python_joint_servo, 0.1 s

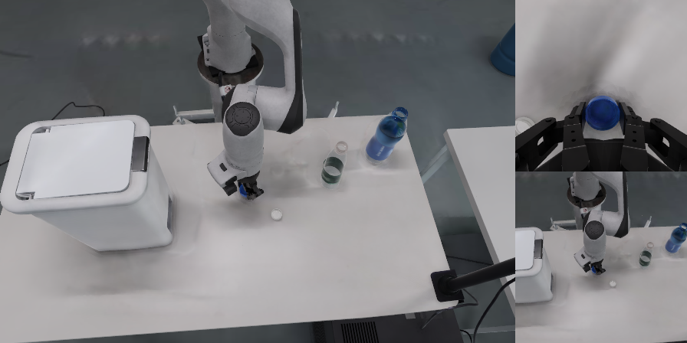R joints 10 26 -20 -131 21 155 2, 512 -113 27, 0 0 -100, -96 -27 0, 37. Camera 898 -223 881, -44 16 -88, 33 94 1
arm.servo_j([0.170, 0.461, -0.348, -2.285, 0.362, 2.697, 0.037])
arm.gripper.move(0.037)

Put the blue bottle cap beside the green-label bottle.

arm.servo_j([0.246, 0.383, -0.408, -2.277, 0.292, 2.610, 0.119])
arm.gripper.move(0.000)
